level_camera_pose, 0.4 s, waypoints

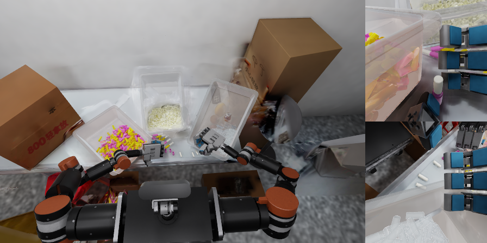R 125 1210 550, -24 96 -15, 28 -7 -96, 16, tips -99 -70 133, -89 -96 125, -64 -113 122, -38 -127 117. L -214 1336 595, -43 62 66, 82 -4 57, 10, tips -100 72 131, -87 96 123, -56 102 111, -30 114 102. Camera 1370, 1 84 53, 100 -1 0
R531802388476596485528493404016t500500500i500500500m500500500r500500500 L447834399457562566582496557010t500500500i500500500m500500500r500500500

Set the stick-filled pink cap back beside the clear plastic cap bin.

R531802388476596485528493404017t500499500 L446834400457562566582496557009
